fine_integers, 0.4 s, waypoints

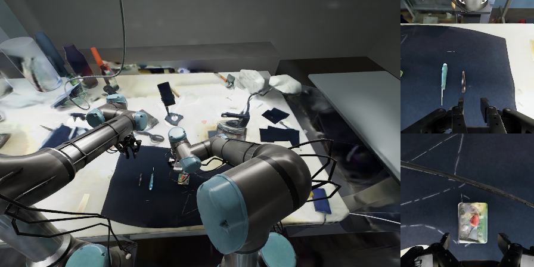R 408 17 57, 0 -1 -100, 16 99 -1, 81. L 463 287 144, -38 0 -93, 0 100 0, 32. Camera -51 -59 907, 65 -3 -76, -6 -100 -1
40798,1703,5657,-2516,-31280,83,8146,46270,28681,14438,12,-27565,39,3205

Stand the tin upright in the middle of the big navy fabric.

40829,1720,13460,-2518,-31305,62,8152,46254,28685,14425,9,-27564,41,3165
